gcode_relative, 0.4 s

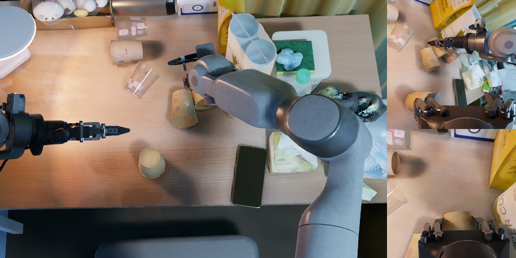R 661 -92 29, 37 8 -93, 22 -98 0, 55. L 450 102 263, 17 -81 -57, -25 -59 77, 88. Camera 111 -51 1336, 30 -1 -95, -4 -100 0

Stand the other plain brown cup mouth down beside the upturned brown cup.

T1 G91 G1 X-0.8 Y-1.2 Z22.1 A0.0 B0.2 C0.1 S48.7
T2 G91 G1 X0.0 Y0.0 Z0.0 A0.0 B0.0 C0.0 S89.2
